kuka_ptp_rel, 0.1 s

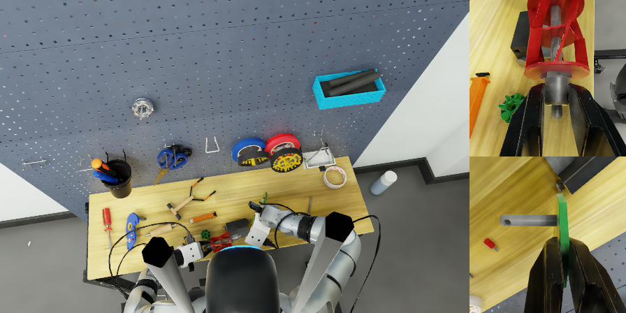R joints -71 -49 84 -5 -29 7 49, 285 -79 112, 26 13 -96, 42 88 23, 6. L joints -13 36 -29 37 -2 -38 -37, 209 83 48, 35 -80 -49, -94 -29 -20, 18. Camera 6 17 1128, 43 -3 -90, -4 -100 1

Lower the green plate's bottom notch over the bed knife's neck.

R: PTP_REL {A1 -1.46, A2 0.55, A3 0.87, A4 1.13, A5 -0.01, A6 -4.01, A7 0.43}
R: GRIP(0.0)
L: GRIP(3.3)
